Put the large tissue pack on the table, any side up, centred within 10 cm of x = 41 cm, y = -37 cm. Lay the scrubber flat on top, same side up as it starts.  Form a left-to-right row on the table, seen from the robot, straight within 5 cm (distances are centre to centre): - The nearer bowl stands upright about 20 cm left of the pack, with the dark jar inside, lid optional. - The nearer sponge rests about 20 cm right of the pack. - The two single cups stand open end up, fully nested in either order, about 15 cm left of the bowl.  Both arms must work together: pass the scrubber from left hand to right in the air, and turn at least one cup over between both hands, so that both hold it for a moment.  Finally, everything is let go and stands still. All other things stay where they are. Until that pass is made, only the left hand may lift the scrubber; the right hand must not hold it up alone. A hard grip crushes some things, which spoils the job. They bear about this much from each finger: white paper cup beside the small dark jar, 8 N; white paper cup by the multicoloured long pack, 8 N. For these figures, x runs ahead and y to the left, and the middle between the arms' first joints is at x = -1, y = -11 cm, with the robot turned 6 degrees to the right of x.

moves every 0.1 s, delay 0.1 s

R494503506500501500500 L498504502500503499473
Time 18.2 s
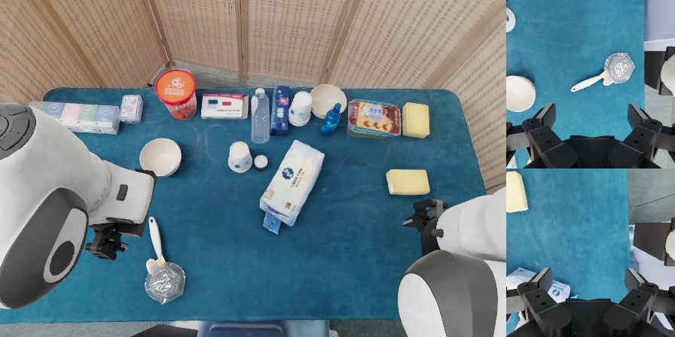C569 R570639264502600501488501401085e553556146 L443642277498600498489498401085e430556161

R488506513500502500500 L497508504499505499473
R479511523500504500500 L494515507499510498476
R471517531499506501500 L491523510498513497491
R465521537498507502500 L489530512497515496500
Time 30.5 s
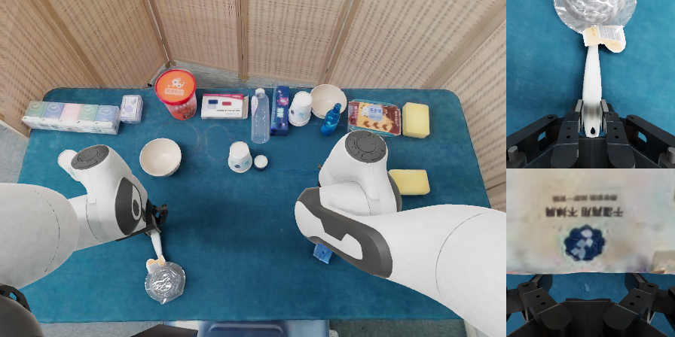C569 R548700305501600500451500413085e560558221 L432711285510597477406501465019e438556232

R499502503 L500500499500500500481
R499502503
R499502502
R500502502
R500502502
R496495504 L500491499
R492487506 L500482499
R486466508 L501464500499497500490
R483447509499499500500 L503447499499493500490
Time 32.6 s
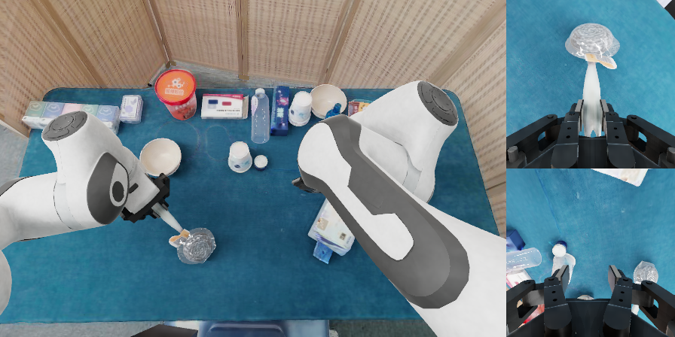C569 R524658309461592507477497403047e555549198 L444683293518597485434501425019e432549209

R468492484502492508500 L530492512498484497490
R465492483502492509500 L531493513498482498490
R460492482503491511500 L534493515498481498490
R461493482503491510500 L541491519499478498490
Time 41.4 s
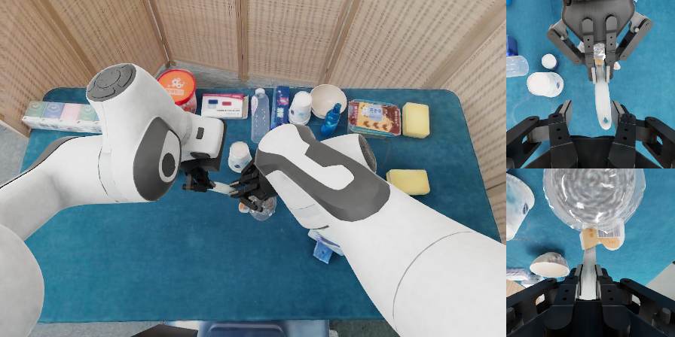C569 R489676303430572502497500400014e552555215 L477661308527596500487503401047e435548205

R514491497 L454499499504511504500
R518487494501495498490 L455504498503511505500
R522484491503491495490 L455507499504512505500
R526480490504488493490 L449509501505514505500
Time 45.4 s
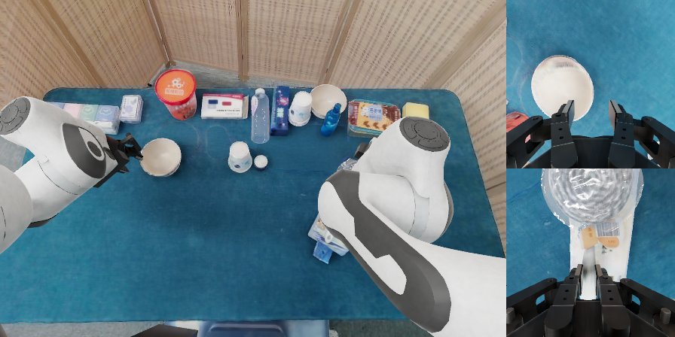C569 R554678292494599491589502454013e557550198 L420688325519597516425525439042e434554229

R512504494501499497490 L501499498
R510502495501500497490 L501499498
R509502496501500497490 L501499498
R508501496501500497490 L501499498
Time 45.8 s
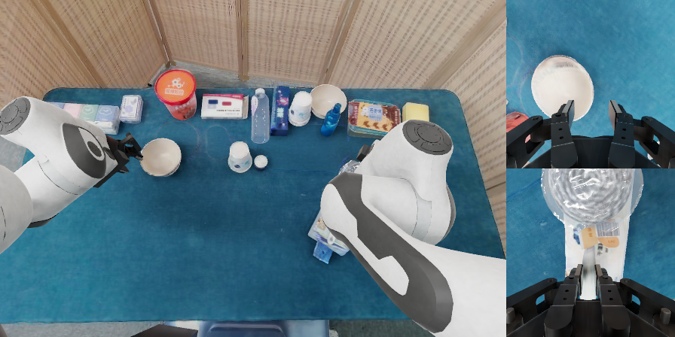C569 R556679291494599491589502454013e558550198 L420688325519597516425525439042e434554229

R508501496501500497490 L501499498
R508501496501500497490 L501499498
R508501496501500497490
R508501496501500497490
R507501496
R505500497
R502499498
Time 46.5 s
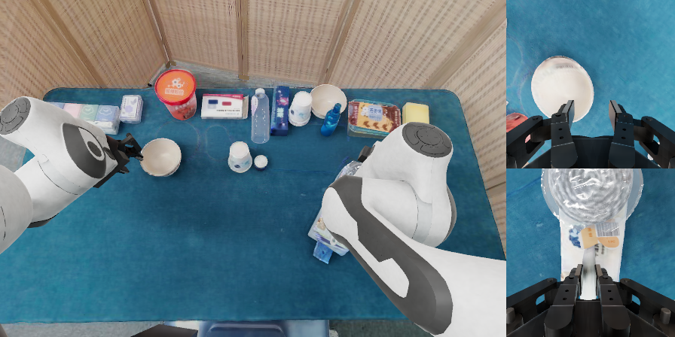C569 R557680290496600492589500455013e558550198 L420688325519597516425525439042e434554229

R501497499
R500497499
R500496499
R500496499
R500496499
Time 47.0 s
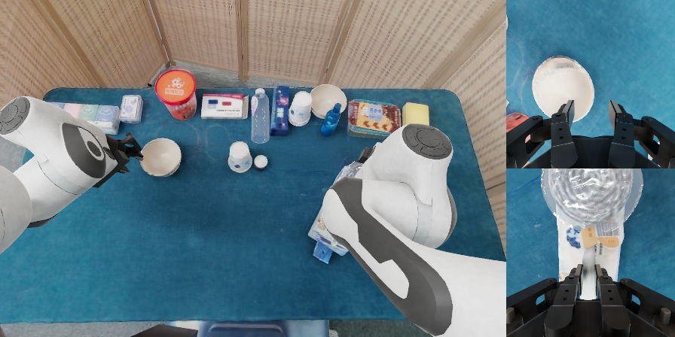C569 R558680290496600492589500455013e558550198 L420687325519597516425525439042e434554229

R500497499
R500496499
R500497499
R500497499
R500497499
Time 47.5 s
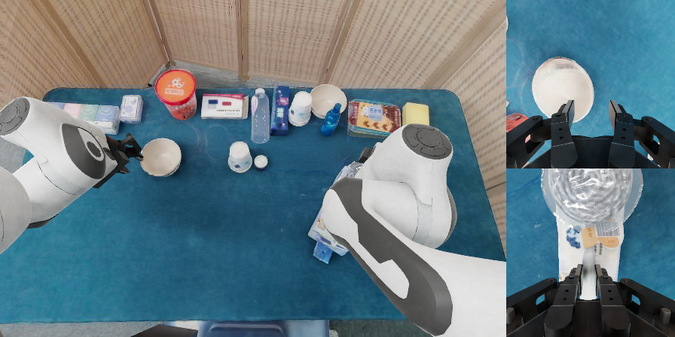C569 R558680290496600492589500455013e558550198 L420687325520597516425525439042e434554229

R500497499
R500500499 L500503501
R500504499 L501506502
R499514499 L503515503
R499523499 L504524505
R499526499 L505533506
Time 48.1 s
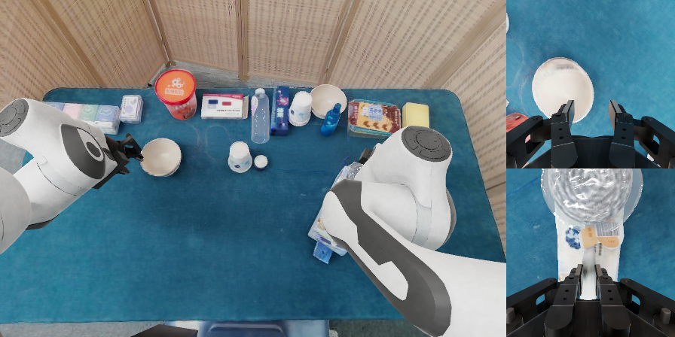C569 R558680290496600493589500454013e558550198 L420688324520597516426526438042e434554229

R498528501 L504540509
R498523503 L502544511500501504500
R498518504 L500545512500501504500
R498513505 L499539514500501503500
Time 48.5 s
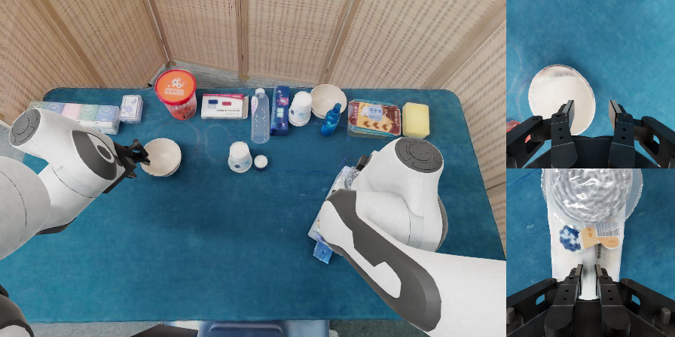C569 R558686289497600493589500454013e558550201 L423693324522596516426527439042e435556232

R498509505 L498533515
R498507504 L496525516
R498507504 L496520515
R498507504 L496516514
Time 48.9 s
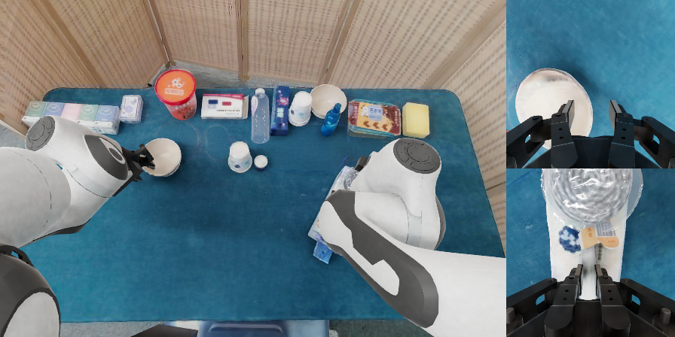C569 R558687289497600493589500454013e559550202 L424701324522596515426526439042e436559238

R498507504 L496514513
R498507504 L496513512
R498507504 L496513512
R498506504499500501529 L497513510500500503460
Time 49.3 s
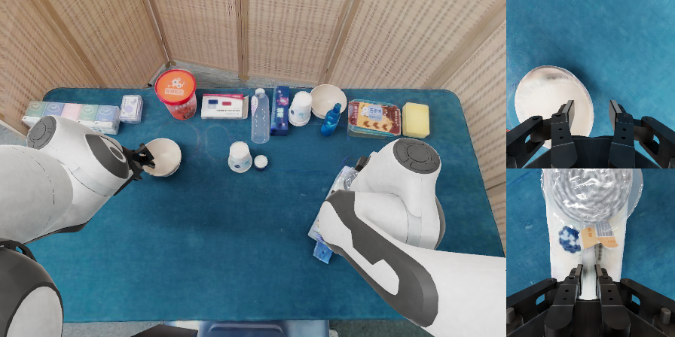C569 R558688289497600493589500454013e559551203 L424701325521596516425527439042e436559239

R498505504499500501529 L497512508500500502460
R498505504500499501529 L497511507500500502461
R498503503500499501516 L498510506500500502475
R499500502 L498510506500500502490
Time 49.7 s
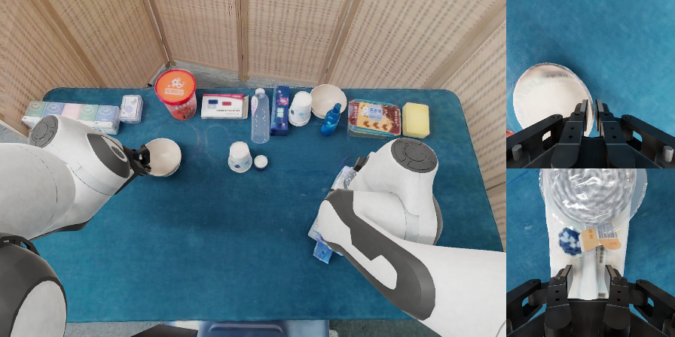C569 R558689289496600493589500454040e559551204 L423702326521596516425526439008e436560240

R499497502 L498510506
R499496502 L498510506
R499495502 L498509506
R499495502 L498509506
R499496502 L498509506
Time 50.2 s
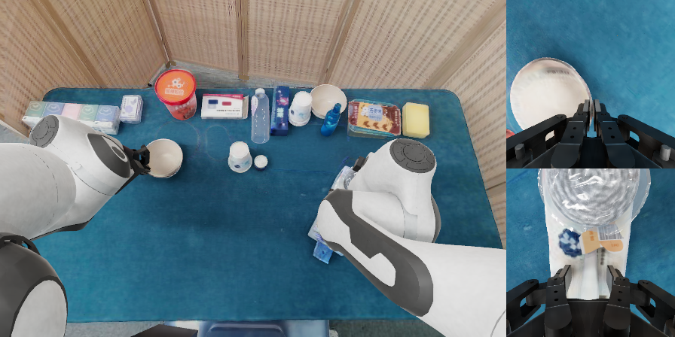C569 R558690290496600492589500454042e559551205 L423702326520597516425526439005e436560240

R499496501 L498509505
R499496501 L498509505
R500487502 L496500503
R500479502 L495492501
R507462507500501500500 L490470498
R514446509500502500500 L486448494
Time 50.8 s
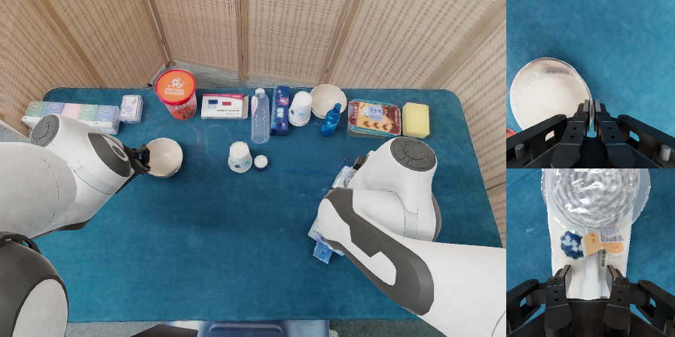C569 R558689291496600493589500454042e559551205 L423702327520597517425526439005e436560240

R524449511500507500540 L489436490
R530459512501512499540 L496430485499501498496
R533473510501515499540 L502433479
R523486504500512500527 L505453478
